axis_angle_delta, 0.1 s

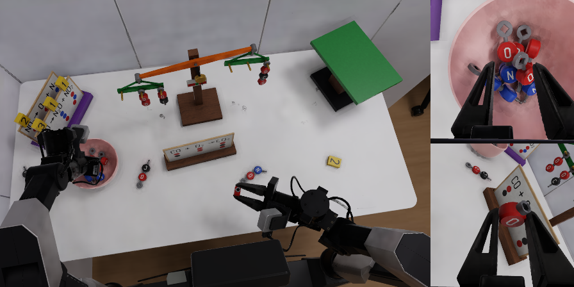R 208 -63 183, 49 85 -21, 75 -29 60, 23. L 375 337 80, 42 0 -91, -24 -96 -12, 40. Camera 84 16 944, 32 -5 -95, -15 -99 0

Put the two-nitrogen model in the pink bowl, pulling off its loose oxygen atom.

right position: 0.0 0.0 0.0; rotation: 0.47 -0.88 0.04 0.1; gripper: 0.0
left position: 0.1 -0.3 3.0; rotation: -0.54 0.84 0.01 0.3; gripper: 4.0
